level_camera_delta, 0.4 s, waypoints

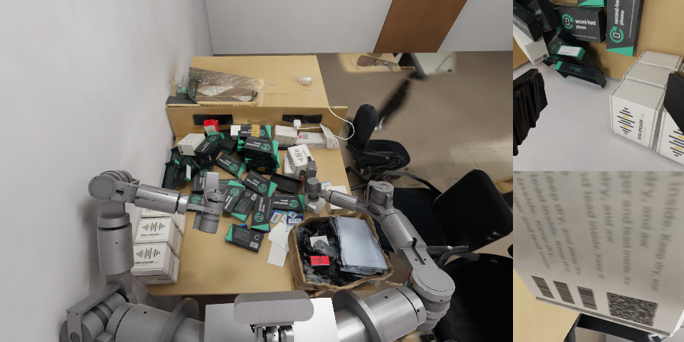R 307 1295 947, 6 34 94, 2 -94 34, 96. L -206 966 558, -26 82 50, -7 50 -86, 65. Camera 1415, 0 82 57, 100 0 0

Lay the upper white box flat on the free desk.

R500502511500500500500 L500500500500500500499
